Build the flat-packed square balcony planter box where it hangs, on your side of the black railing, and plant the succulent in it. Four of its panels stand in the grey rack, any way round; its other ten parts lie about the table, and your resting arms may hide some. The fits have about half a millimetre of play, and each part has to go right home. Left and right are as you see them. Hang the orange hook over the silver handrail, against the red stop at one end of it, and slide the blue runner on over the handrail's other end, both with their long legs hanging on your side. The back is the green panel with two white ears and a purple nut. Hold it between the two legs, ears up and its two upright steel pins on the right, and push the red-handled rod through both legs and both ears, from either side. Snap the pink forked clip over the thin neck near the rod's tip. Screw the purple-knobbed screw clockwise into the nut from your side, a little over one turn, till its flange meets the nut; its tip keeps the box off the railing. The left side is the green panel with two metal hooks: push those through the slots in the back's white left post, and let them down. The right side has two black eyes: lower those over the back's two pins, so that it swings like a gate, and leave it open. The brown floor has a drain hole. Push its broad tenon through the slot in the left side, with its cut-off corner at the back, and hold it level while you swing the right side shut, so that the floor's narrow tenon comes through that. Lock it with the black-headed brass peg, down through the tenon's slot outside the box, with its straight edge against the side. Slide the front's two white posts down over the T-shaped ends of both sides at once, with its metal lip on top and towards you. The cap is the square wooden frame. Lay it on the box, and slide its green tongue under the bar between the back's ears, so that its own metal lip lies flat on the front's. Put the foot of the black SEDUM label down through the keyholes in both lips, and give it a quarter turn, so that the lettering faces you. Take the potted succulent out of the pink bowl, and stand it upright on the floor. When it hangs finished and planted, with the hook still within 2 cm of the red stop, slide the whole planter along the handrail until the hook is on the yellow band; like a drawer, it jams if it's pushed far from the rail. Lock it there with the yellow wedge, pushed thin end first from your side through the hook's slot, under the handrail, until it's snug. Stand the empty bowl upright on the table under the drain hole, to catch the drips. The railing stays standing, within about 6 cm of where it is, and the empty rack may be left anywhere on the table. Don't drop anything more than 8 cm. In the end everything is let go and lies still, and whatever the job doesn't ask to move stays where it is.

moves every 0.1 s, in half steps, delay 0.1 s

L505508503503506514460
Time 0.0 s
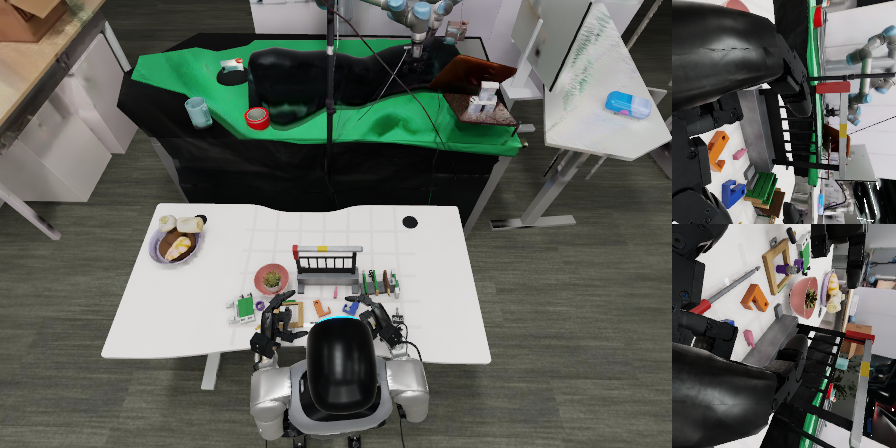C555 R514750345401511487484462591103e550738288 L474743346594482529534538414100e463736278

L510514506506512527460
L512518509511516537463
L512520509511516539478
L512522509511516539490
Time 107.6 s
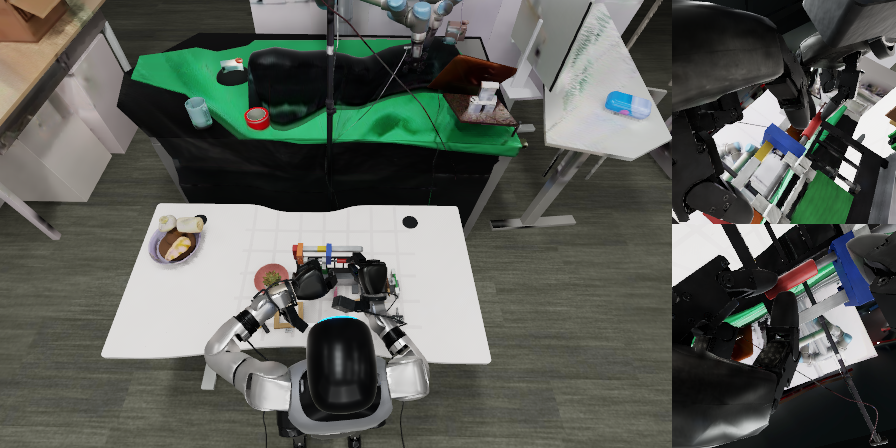C555 R512732381448546572494414550011e551734309 L486731371503561579400500504076e435711311

R490500502
R492500502
R492500502
R492500502
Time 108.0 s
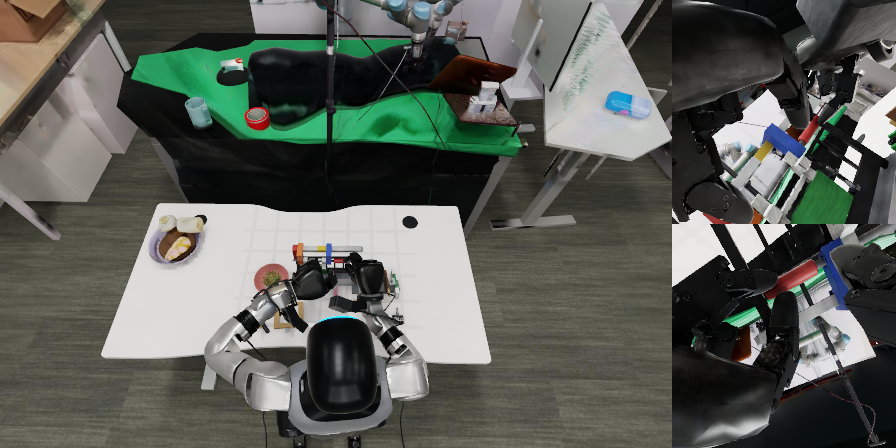C555 R510732380448546572494414550011e550734310 L486731371503561579400500504076e435711311

R494500501
hold
hold
hold
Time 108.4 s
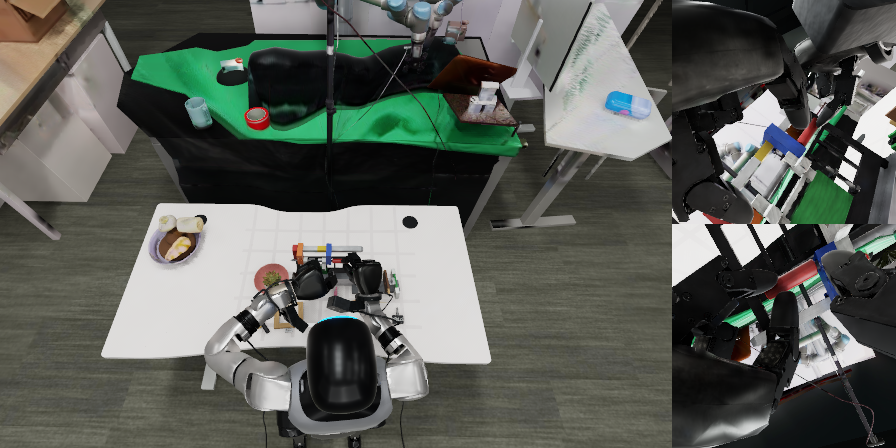C555 R509732380448546572494414551010e549734310 L486731371503561579400500504076e435711311

hold
hold
hold
hold
hold
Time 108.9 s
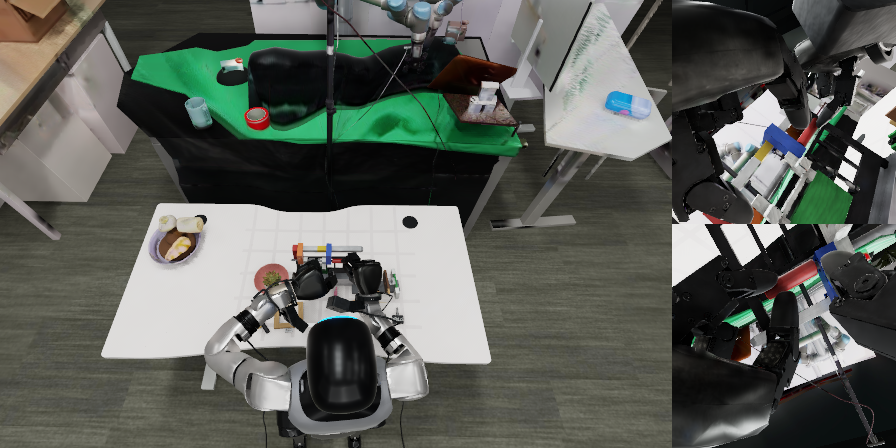C555 R509732381448546572494414550010e549734310 L486731371503561579400500504076e435711311

R498502500498498500494
R494502499498496500494
R496502499
R496500499
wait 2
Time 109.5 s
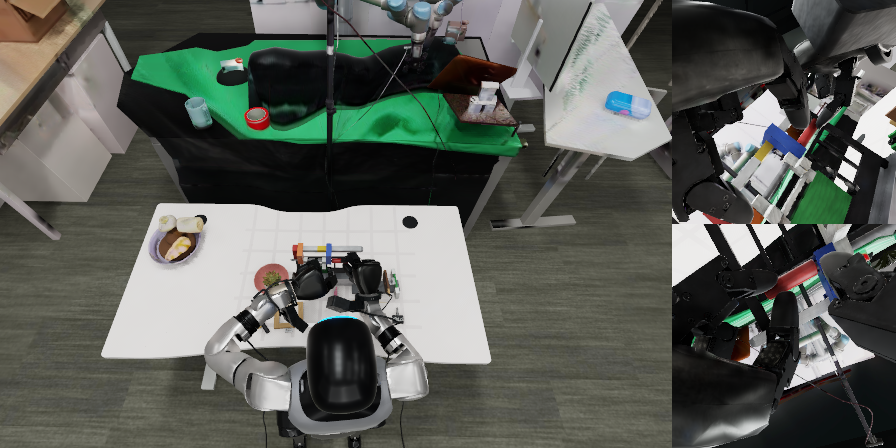C555 R508732381448546572493414550010e549734310 L486731371503561579400500504076e435711311

R500500498500498502523
R500500498500498502523
R500500500500498502517
R505498503500502502511
R505496503500502502509
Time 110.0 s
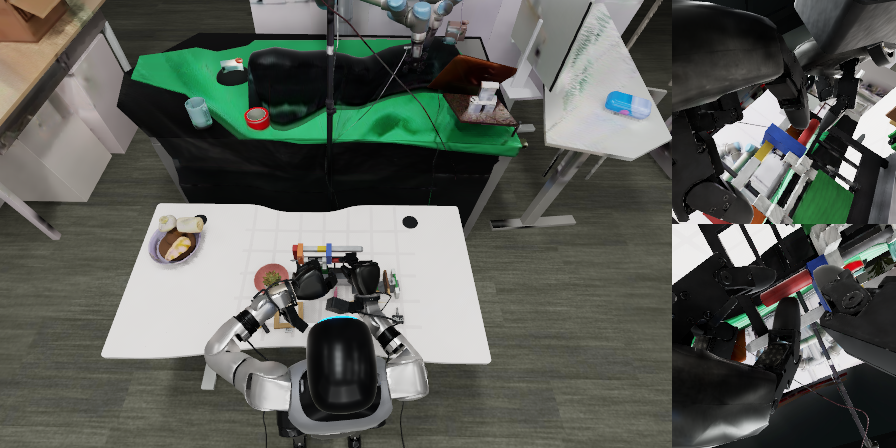C555 R507733380446547570491415551019e549734310 L486731371503561579400500504076e435711311

R505494503502502501507
R505494503502502501506
R502496501502502501506
R500496502500500500506
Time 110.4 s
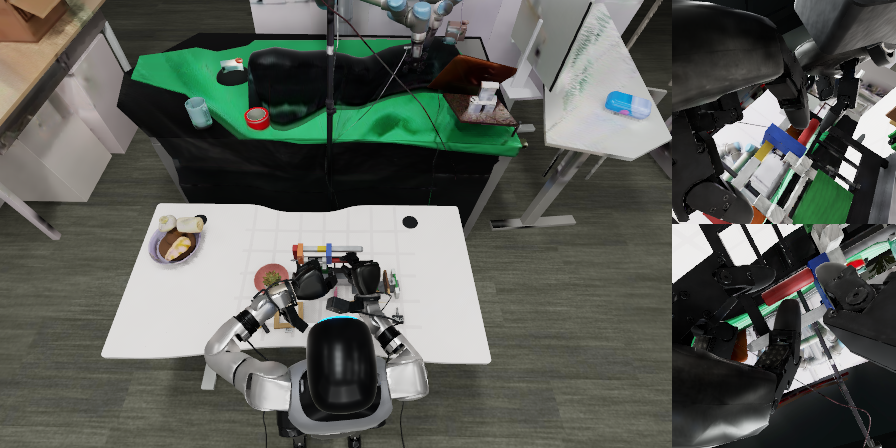C555 R507732380446547570492414551021e549734310 L486731371503561579400500504076e435711311

R508494492500500500505
R512490483500498498505
R510492483500498500505
R509490486502500500505
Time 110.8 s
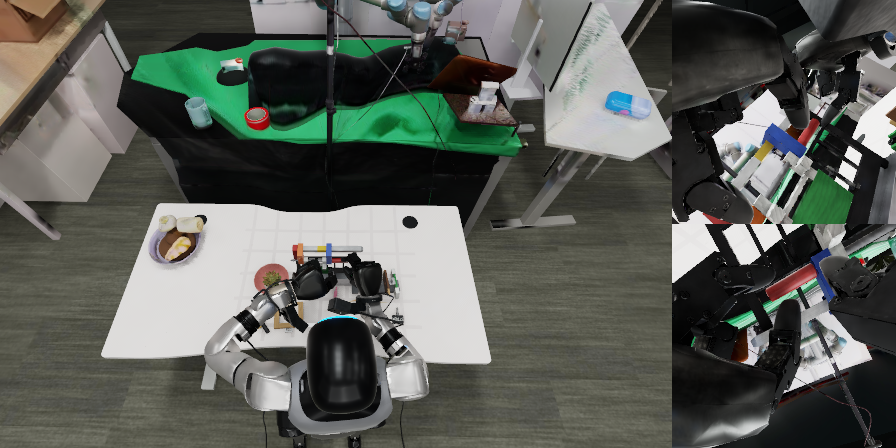C555 R509731378446547570492414551022e550734309 L486731371503561579400500504076e435711311

R509492486500500500505
R511492485500500498505
R511492487500500498505
R509492488501500498505
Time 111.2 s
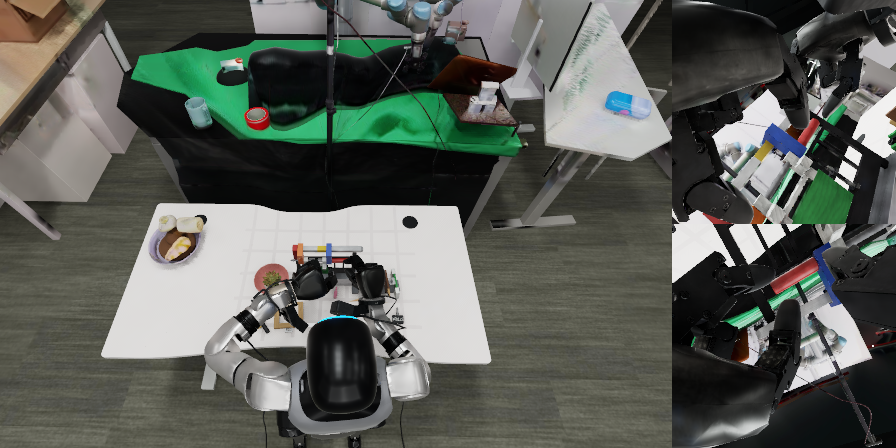C555 R510730376446547570493415551022e552735306 L486731371503561579400500504076e435711311

R509494488501500498505
R509494488501500498505
R506496492500500498505
R503498497500500498505
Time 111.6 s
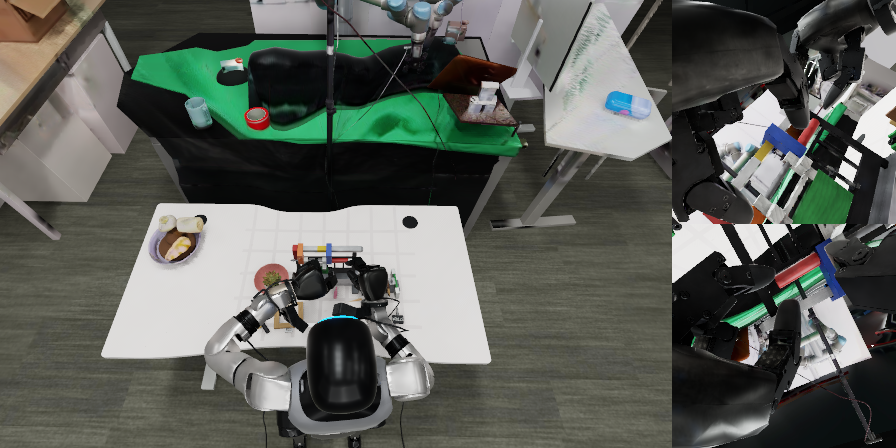C555 R512729374445546570493414551022e554735305 L486731371503561579400500504076e435711311

R502500500500500498505
R502502500501500498505
R502502500501500498505
R501502498501500498505
R502502500500502498505
R502502500500502498505
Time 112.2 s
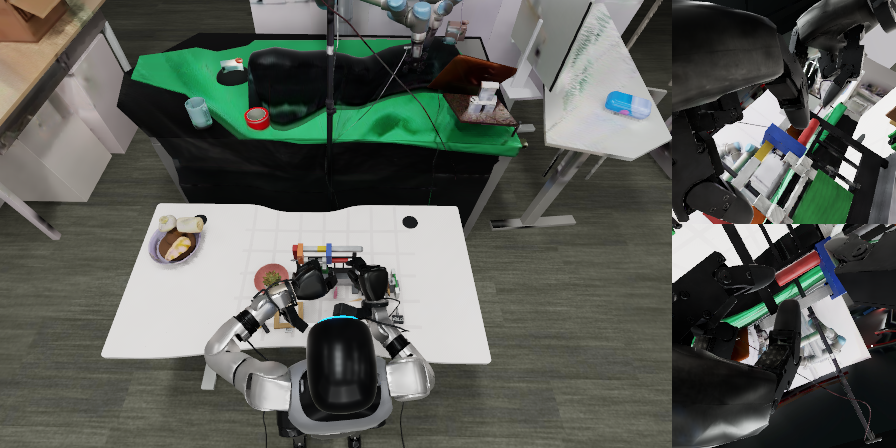C555 R512729374446547570492414551022e554735304 L486731371503561579400500504076e435711311

R502500500500500500505
R500500498500500500505
R498500499500500500505
R500500500500500500505
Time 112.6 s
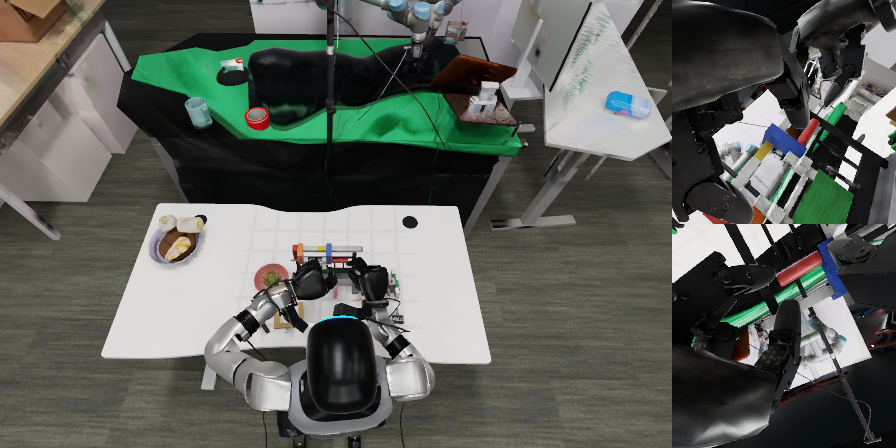C555 R512729374446547570492414551022e554735304 L486731371503561579400500504076e435711311

R498500500500500500505
R493514497499494488496 L492472492498500492500
R491528496500488473500 L484444485494500485500
R491526496500488475500 L490448484494500485500
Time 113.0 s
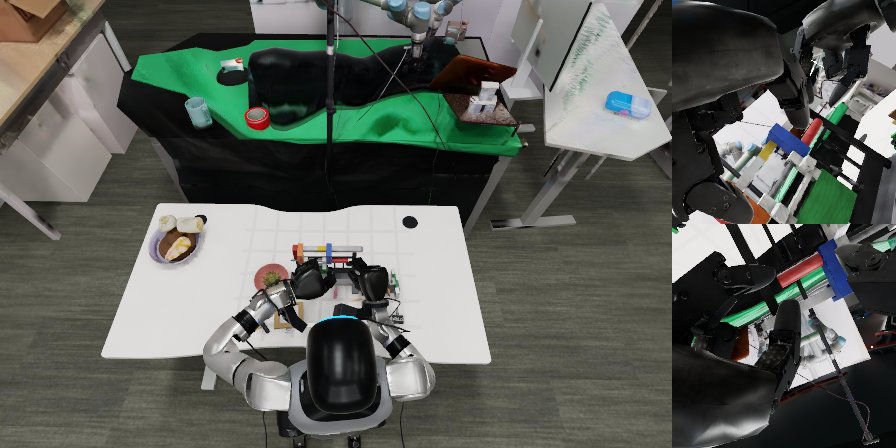C555 R512730374447549569488415551022e555734304 L485728371503561579400502503076e434710311

R488528494500486473500 L502472489496502491500
R487534495499484467500 L505490497
R487540495499482459500
R487544495501484459500
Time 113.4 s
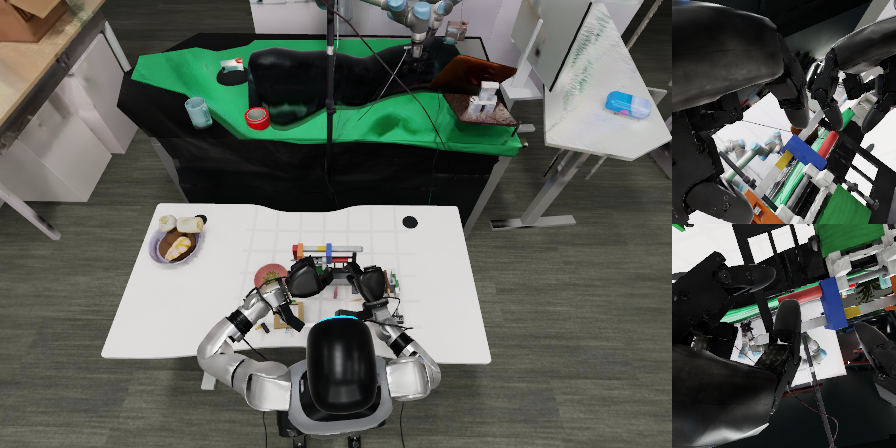C555 R510735373451558565468419549022e558733306 L484724369507563578400507503076e432708309

R488544494501484459500
R490544494501484459500
R490544494499482459500
R491544496499484459500
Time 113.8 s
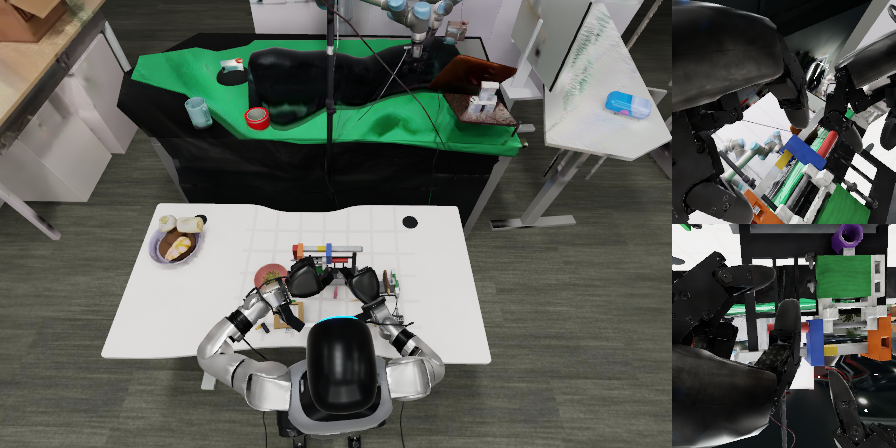C555 R507742371460569560444429544022e559730309 L484724369507563577400507503076e432708309

R491544496499484459500
R491542496501484459500
R493542497500484457500
R493544497498484457500
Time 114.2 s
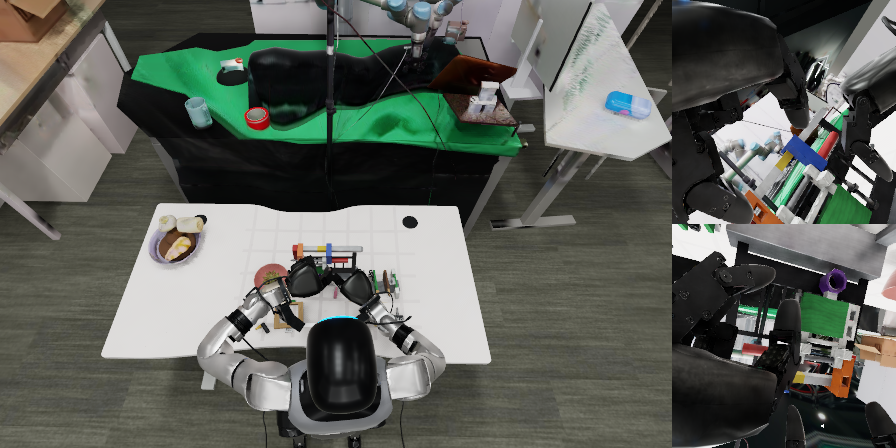C555 R504749370471578556424446536022e560728313 L484723369507563577400507503076e432708309

R493544497499484459500
R493544497499484459500
R493542497501484459500
R493542497501484459500
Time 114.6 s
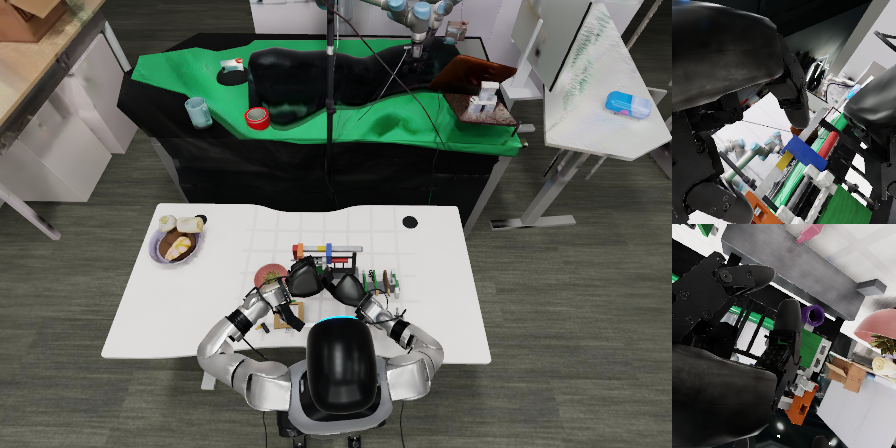C555 R501757368487584553408469525022e558727317 L484723369507563577400507503076e432708309

R498528499500490473500
R498524500498492476500
R497524503498492476500
R497524505500492475500
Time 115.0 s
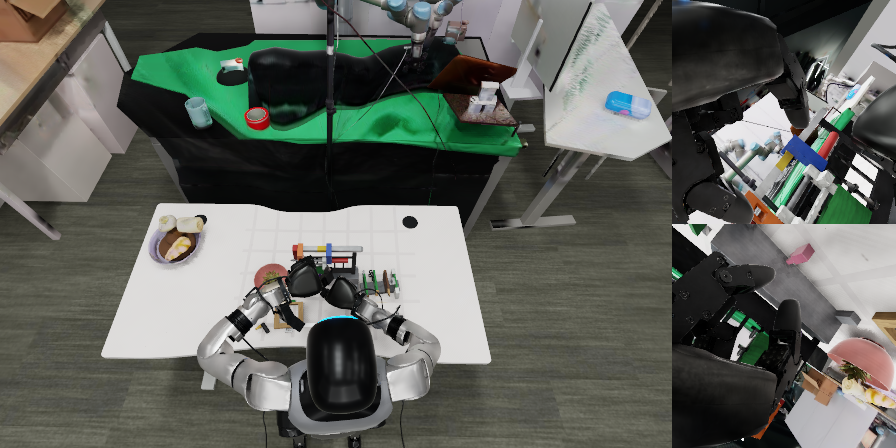C555 R500762367496585552403484519022e557726320 L484723369507563577400507503076e432708309

R501516504500496484500
R503512505501496487500
R501510506501496487500
R499514506500496484500
